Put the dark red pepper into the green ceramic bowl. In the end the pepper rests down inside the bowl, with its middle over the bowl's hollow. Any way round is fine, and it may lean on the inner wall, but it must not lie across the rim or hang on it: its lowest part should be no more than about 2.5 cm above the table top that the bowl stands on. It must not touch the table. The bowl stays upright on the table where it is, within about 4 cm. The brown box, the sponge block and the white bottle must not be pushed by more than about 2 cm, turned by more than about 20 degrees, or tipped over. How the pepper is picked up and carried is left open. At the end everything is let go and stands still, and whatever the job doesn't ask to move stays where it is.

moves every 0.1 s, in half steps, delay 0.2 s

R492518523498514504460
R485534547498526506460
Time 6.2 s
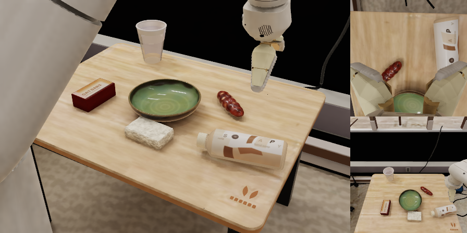C534 R556605447513598513456517412147e514501359

R483534545498518506460
R483532543496518506465
R484536551497528508478
R481532548498520506492
R481534546498520506500
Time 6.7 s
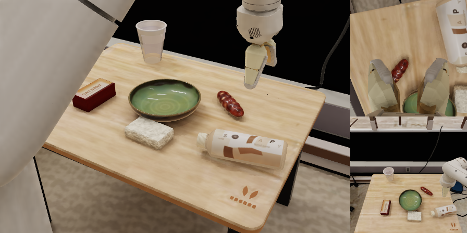C534 R552612458510599508435513425081e518506370

R484536551497526508500
R483532545496518506500
R481534546498520506500
R482538552499528508500
R483534541497520508500
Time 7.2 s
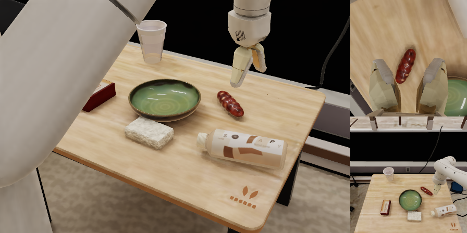C534 R548619469506600506421508440081e522513383

R483538539496520506500
R485540541498524506500
R481538542498518506500
R488534531498514506500
R490532523498510504500
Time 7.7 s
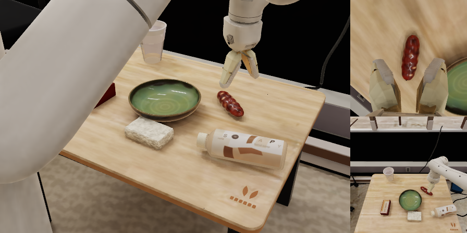C534 R544628480501600503410502457081e525520394

R493528515498508502500
R493522515
R497518512500504502500
R497514510
R497512508500504502500
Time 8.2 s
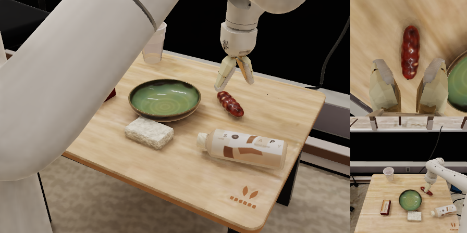C534 R543634484499600503407500463081e526524399

R495512508
R496512506498504500500
R496512506
R496510506
R498506504
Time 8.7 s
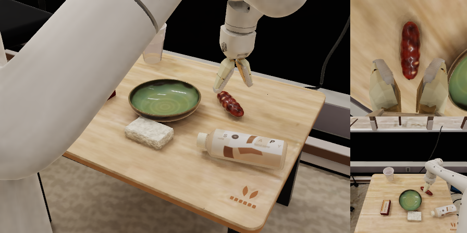C534 R542636486498600502406499466081e526526401

hold
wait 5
R500520498
R500536498
R498540496
R498524496
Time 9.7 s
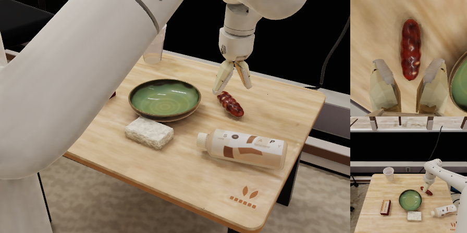C534 R542640486498600502406499466081e526528403

R498520498
R500520500
R498520498
R498516498
R498514498
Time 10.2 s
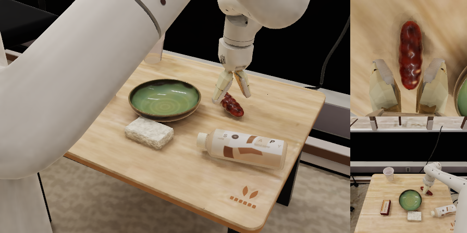C534 R542645486498600502406499466081e527531404

R498514498
R500514498
R498514500
R498510500
R498504500
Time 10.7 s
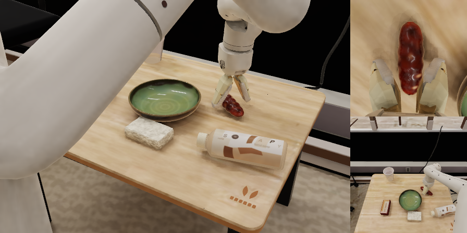C534 R542649486498600502406499466081e528532404

hold
hold
hold
R500500500500500502460
R500500500500500502460
R500500498500500500460
